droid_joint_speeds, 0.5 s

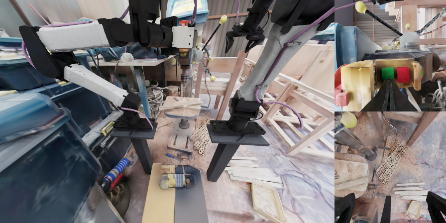R joints -12 75 90 -78 -7 -11, 281 -271 334, 45 3 -89, 1 -100 -2, 90. L joints -85 38 40 -7 -52 86, 155 11 390, 85 -53 -6, -5 5 -100, 0. Camera -324 14 376, 81 12 -58, 11 -99 -6

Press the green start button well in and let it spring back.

[0.00, 0.00, 0.00, 0.00, 0.00, 0.00, 0.00, 0.18, 0.04, 0.00, 0.05, 0.18, 0.02, 1.00]
